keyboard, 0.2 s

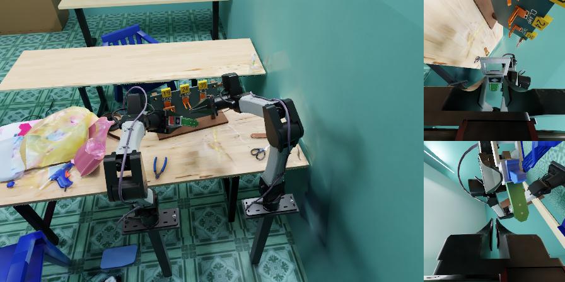R -71 660 795, -94 6 -32, 24 80 -55, 6. L -138 734 820, 53 52 67, 4 -80 60, 38. Camera 974, 0 72 70, 100 0 0

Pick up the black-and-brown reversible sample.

R> d13 f2 s4 i3 q1 l1 z40 L> d2 f17 w17 i5 q3 j17 x14
